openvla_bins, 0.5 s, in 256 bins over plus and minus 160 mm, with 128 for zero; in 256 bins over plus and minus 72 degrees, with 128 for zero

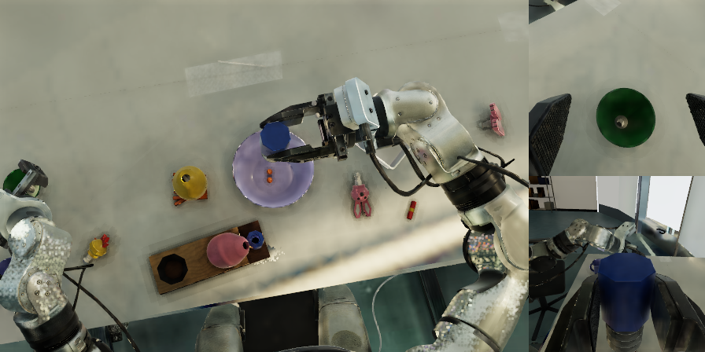R 10 -41 576, -98 21 -6, -21 -96 18, 33. L -382 15 731, -60 -42 68, 61 -79 4, 80. Camera 822, 0 -22 -98

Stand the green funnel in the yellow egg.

128 128 128 128 128 128 0 147 141 140 134 107 128 255
